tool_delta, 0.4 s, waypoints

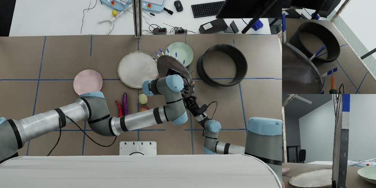R 293 1264 323, -62 -10 78, 77 11 63, 11. L 267 1014 307, 78 59 21, 59 -58 -56, 15. Camera 1363, -1 97 25, 100 1 0

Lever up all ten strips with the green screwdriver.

R500500500500500500489 L487496488499500499485
